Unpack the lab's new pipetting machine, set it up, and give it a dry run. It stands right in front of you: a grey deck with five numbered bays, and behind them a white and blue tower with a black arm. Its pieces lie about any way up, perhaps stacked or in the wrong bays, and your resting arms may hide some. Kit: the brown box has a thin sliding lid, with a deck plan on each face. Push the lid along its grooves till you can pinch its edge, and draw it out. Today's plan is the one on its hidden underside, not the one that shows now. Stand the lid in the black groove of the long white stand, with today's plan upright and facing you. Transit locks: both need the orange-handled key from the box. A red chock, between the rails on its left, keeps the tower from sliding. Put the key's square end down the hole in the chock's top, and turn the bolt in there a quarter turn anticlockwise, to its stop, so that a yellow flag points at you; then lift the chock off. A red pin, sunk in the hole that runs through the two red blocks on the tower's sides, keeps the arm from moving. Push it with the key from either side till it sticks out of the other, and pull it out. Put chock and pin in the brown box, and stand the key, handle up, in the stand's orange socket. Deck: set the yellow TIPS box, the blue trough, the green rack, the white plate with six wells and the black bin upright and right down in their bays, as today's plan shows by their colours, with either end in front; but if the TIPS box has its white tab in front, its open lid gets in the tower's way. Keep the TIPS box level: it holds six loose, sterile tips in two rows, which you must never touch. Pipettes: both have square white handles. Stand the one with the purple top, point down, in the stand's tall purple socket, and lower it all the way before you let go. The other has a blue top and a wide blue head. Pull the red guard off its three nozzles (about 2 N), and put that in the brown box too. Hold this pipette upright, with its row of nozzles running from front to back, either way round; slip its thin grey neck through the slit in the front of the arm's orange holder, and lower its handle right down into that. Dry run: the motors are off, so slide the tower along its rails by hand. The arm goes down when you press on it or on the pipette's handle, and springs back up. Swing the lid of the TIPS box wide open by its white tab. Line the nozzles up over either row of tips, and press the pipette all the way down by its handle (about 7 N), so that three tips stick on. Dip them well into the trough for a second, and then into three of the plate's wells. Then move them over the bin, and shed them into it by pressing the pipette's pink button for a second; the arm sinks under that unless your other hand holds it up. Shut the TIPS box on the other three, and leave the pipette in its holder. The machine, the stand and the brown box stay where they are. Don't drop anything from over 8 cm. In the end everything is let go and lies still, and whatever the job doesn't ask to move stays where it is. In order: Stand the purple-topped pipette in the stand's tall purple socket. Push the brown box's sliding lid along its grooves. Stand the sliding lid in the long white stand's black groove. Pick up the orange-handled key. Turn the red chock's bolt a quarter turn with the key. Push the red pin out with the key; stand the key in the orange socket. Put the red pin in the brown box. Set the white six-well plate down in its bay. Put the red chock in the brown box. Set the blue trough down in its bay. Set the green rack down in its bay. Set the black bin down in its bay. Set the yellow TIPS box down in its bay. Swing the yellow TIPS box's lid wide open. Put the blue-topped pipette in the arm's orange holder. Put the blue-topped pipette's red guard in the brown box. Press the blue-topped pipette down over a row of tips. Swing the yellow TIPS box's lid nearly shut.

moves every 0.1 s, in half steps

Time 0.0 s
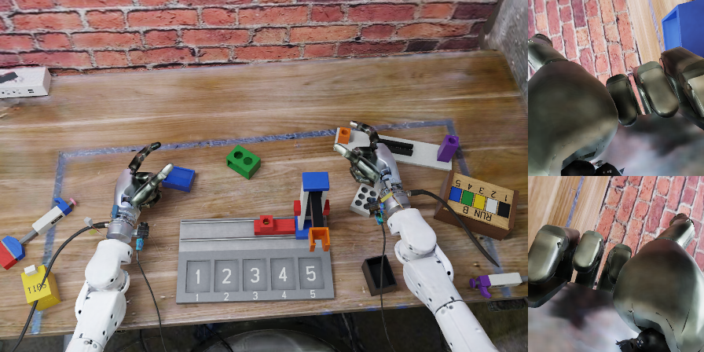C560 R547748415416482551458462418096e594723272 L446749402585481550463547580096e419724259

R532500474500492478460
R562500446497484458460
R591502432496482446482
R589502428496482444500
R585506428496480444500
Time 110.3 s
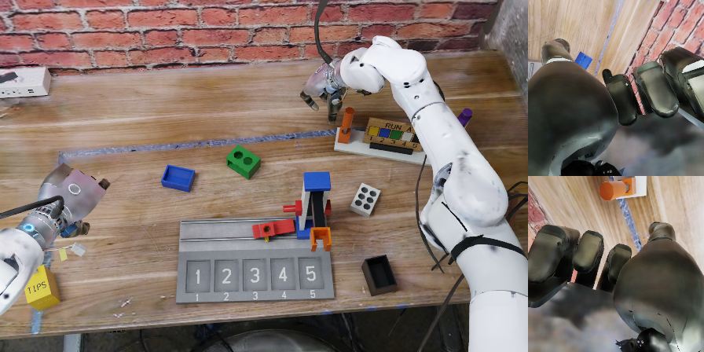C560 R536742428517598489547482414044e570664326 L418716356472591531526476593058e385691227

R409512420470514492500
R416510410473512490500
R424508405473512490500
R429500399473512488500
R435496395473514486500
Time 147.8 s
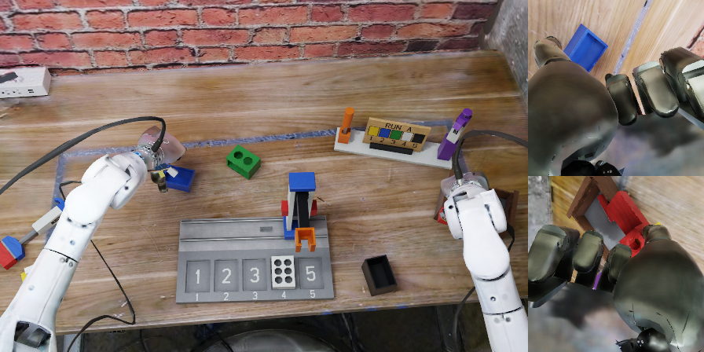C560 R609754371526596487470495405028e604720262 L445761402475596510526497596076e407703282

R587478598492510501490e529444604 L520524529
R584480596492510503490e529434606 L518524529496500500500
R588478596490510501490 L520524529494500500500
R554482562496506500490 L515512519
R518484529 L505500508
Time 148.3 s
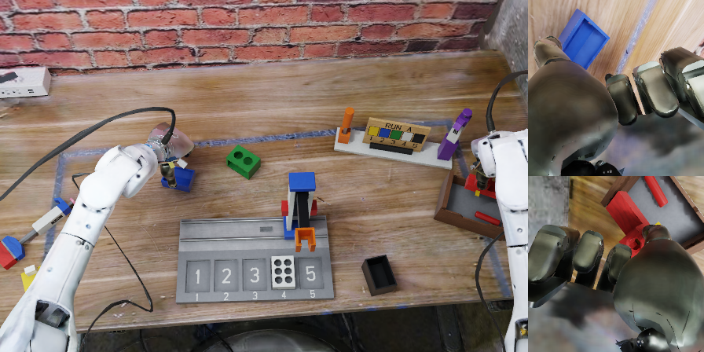C560 R626752389522595479464488407028e608709282 L448767408475597507526500597076e413702289

R500494506
hold
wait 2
R498510502496498502490
R498520502494498504490
R498536502494498504490
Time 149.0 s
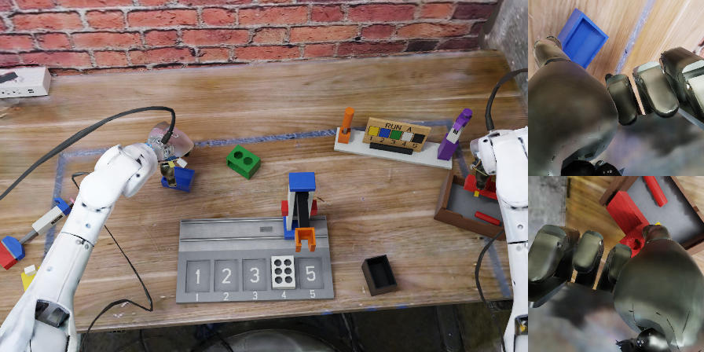C560 R626754390521595477465485407028e608708283 L448766408475597507526500597076e413702289

R496546504
R496552500e506496496
R496550498e508496495
R506530494
R504512496
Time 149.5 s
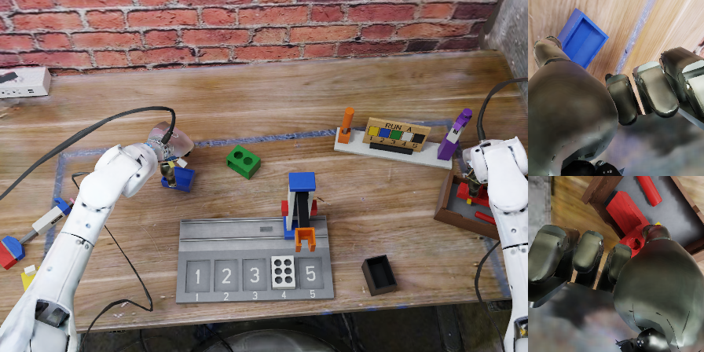C560 R625763390521595476466484407028e608708283 L448766408475597507526500597076e413702289

hold
hold
hold
R500500500498500502519
R500500500498500502519
R500498500500500500513
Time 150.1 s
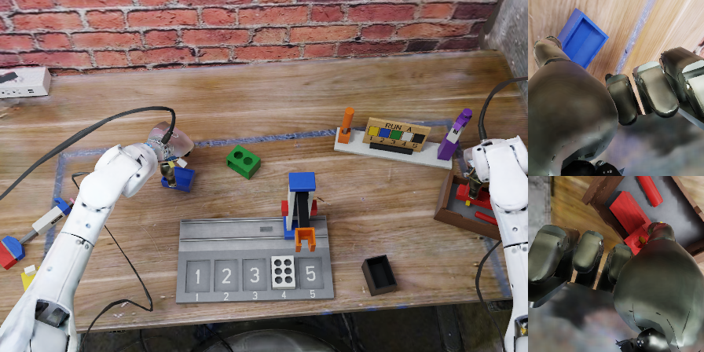C560 R625763390520595475466483408041e608708283 L448766408475597507526500597076e413702289

hold
hold
hold
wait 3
R500472500
R500446500
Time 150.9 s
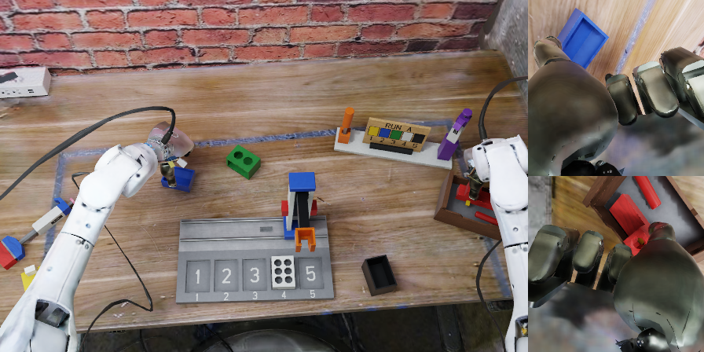C560 R625761389520595475465482408043e609707283 L448766408475597507526500597076e413702289

R500426506
R500424506
R500452506e522472508
R502480506e518480501
R506496500
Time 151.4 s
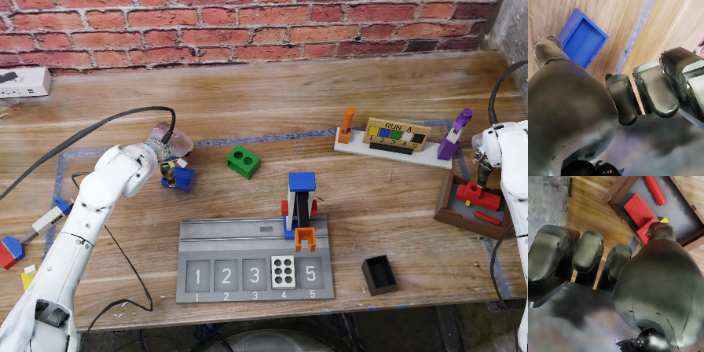C560 R625750390520595475466483408043e612703285 L448766408475597507526500597076e413702290

hold
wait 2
L498512500
L496524500
L494538498
L494546498
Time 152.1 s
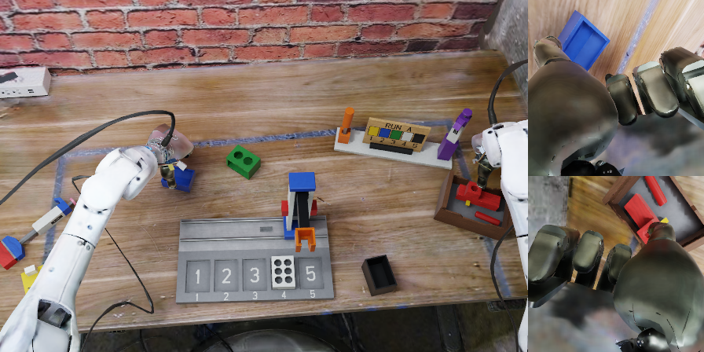C560 R625750390520595475466483408043e612702285 L447770409476597508526499597076e414702290

L494550496
L494546496
L496530496
L498514496
hold
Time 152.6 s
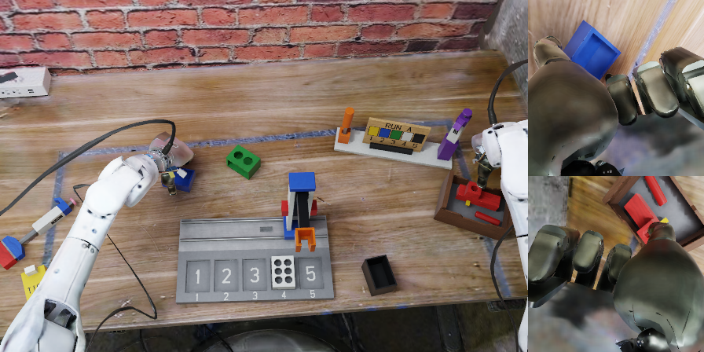C560 R625750390520595475466483408043e612702285 L447777408476597507526500597076e415703290

hold
L500502498500500500460
L500502498500500500460
L500502500500498500484
L500500500500498500492
